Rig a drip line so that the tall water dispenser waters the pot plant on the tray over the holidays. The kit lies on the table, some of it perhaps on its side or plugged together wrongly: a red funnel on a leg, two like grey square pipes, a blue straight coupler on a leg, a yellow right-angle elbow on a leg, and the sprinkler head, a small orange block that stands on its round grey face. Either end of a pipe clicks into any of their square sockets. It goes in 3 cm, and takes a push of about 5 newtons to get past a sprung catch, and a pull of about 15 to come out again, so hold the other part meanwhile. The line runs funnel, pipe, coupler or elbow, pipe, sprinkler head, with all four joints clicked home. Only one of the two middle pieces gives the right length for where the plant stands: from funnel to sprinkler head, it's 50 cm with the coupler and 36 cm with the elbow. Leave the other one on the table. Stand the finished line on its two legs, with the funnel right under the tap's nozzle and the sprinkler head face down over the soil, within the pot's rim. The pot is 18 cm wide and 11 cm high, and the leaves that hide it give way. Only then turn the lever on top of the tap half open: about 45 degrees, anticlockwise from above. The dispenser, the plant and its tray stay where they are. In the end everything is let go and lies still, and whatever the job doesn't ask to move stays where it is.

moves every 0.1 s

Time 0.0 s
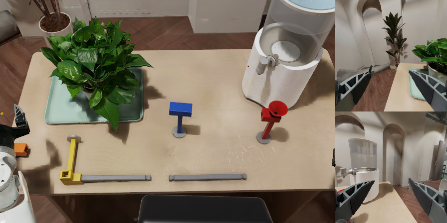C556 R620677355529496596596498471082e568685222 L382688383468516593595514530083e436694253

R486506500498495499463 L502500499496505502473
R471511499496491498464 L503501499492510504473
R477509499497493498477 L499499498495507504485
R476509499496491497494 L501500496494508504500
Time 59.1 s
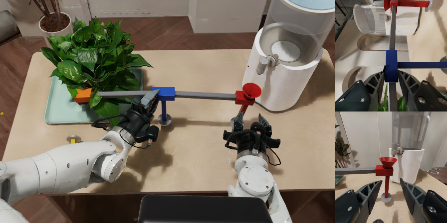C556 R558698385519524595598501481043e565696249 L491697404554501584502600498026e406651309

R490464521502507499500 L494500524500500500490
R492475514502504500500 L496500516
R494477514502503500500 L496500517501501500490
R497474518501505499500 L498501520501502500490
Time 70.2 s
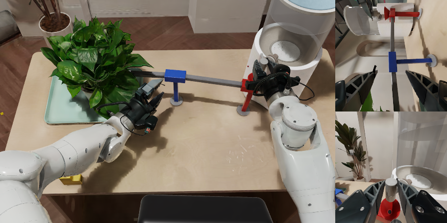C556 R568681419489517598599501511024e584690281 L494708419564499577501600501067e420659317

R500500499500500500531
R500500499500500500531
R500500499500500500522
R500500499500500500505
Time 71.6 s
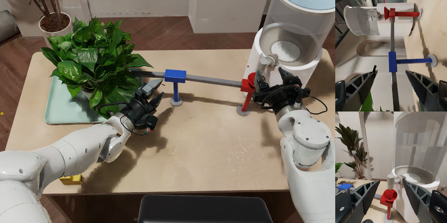C556 R569676405489516598599501511054e587691269 L494708419564499577501600501067e420659317

R502489489
R502480485
R502483490
R501494497
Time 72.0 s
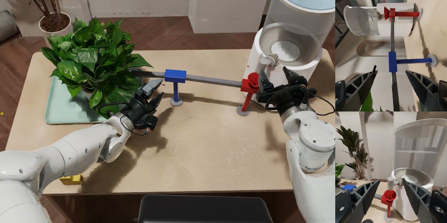C556 R570671401489516598599501511054e588691267 L494708419564499577501600501067e419659317

hold
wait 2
L500495486
L501490471
L502489466
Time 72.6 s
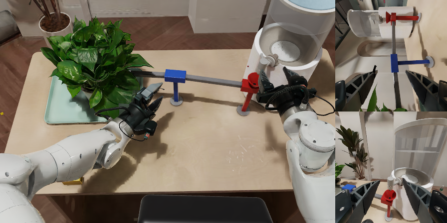C556 R570671401489517598599501511054e588691267 L494705412564499577500600501067e415657314

L504492477
L503493482
L502493482
L501494483
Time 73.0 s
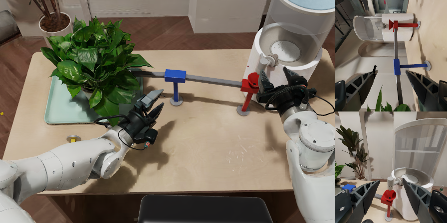C556 R570671401489517598599501511054e588691267 L494703404564499577501600501067e409654311

L501495486
L501496489
L501497491
L500497492
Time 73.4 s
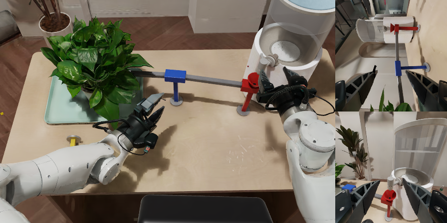C556 R570671401489517598599501511054e588691267 L494701399564499577501600501067e407653308

L500498493
L500498493e496502493
L501498493e496502493
L499497496
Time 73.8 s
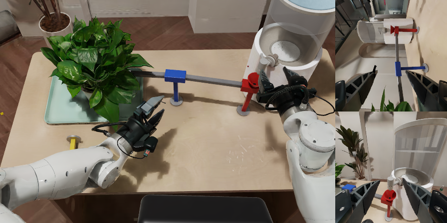C556 R570671401489517598599501511054e588691267 L495701397564499577501600501067e405653307

L500498499
hold
hold
hold
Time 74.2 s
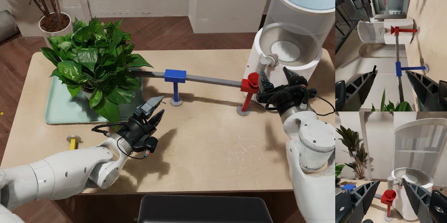C556 R570671401489517598599501511054e588691267 L495700396564499577501600501067e405653306

hold
hold
hold
hold
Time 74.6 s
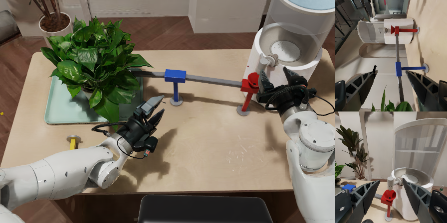C556 R570671401489517598599501511054e588691267 L495700397564499577501600501067e405653306

hold
hold
hold
hold
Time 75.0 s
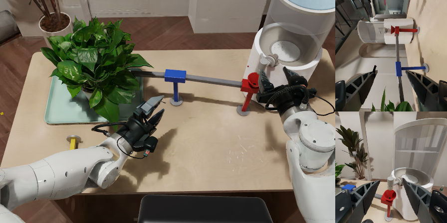C556 R570671401489517598599501511054e588691267 L494700397564499577501600501067e405653306

done
